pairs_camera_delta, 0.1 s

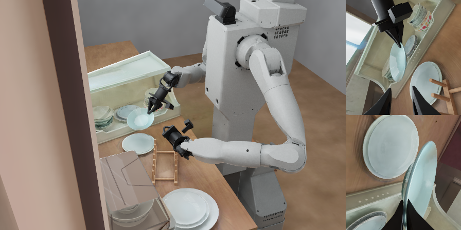R -123 -15 2026, -53 83 14, -52 -20 -83, 4. L -28 70 1845, -40 -36 84, 54 65 53, 26. Camera 1299, 0 -83 -56

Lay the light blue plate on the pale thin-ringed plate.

R: position x=+0 y=-3 z=+22 rotation rx=-3.2 ry=+2.9 rz=+4.5 grip=-4 | L: position x=+14 y=+0 z=+0 rotation rx=+0.1 ry=+0.6 rz=+0.0 grip=-1
